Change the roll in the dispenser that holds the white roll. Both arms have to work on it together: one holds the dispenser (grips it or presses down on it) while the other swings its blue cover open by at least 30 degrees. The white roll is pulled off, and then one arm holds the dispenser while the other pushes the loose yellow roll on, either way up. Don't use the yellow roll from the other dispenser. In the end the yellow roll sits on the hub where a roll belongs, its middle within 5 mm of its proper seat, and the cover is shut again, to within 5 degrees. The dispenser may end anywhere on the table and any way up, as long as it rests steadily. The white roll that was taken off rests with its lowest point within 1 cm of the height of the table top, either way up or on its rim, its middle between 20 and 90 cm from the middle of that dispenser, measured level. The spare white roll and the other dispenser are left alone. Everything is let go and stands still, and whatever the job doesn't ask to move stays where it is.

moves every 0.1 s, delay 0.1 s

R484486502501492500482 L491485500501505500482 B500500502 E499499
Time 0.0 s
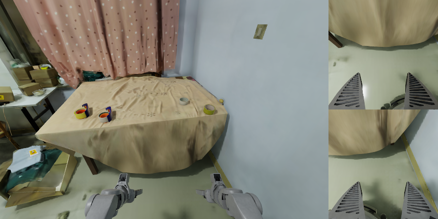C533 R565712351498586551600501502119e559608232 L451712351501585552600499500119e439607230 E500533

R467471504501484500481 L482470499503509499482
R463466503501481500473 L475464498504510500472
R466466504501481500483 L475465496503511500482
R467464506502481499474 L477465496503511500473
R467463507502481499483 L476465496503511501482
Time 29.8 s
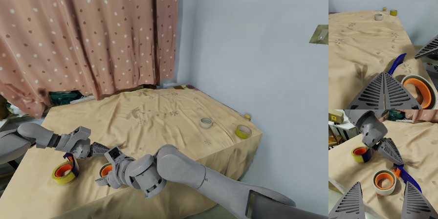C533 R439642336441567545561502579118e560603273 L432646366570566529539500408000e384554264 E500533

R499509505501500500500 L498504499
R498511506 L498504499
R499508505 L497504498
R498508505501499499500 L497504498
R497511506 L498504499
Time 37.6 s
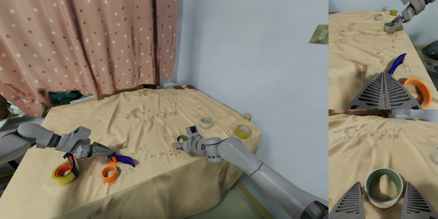C533 R528660396477566571595500530118e587602265 L432646366570566529539500408000e384554263 E500533

R499489499 L498504498
R500477499 L498504498
R501468499 L498504498
R501464499 L498504498
R500471499 L498504498
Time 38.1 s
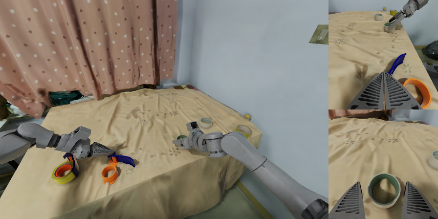C533 R528649395477566571595501530118e587602267 L432646366570566529539500408000e384554263 E500533

R499479499 L498504499
R500489500 L498504498
R500495501 L497504498
L498504498
L498504498
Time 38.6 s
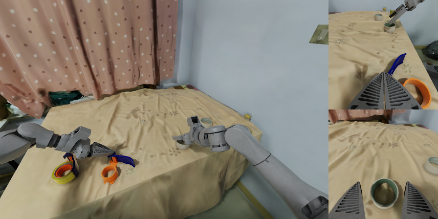C533 R528644395477566571595500530118e587601268 L432646366570566529539500408000e384554263 E500533

L498504498
L498504498
L498504498
L498504498
R511499506501502500500e501500500 L498504498
R539497521502508500500e502499500 L498504498
R577496535502516500500e502499501 L498504498
R610497539502522500500e502499501 L498504498
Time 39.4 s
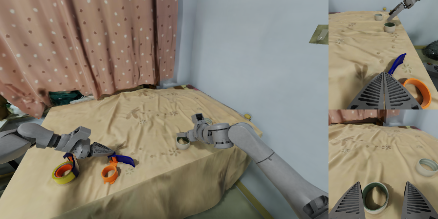C533 R544640404486564575598500519118e588601269 L432646366570566529539500408000e384554263 E500533

R631501532502525500500e502499500 L498504498
R641508517501526500500e503499499 L498504498
R638513500499526501500e504499498 L498504498
R622517487498523501500e504499498 L498504498
R595517482499518501500e503500497 L498504498
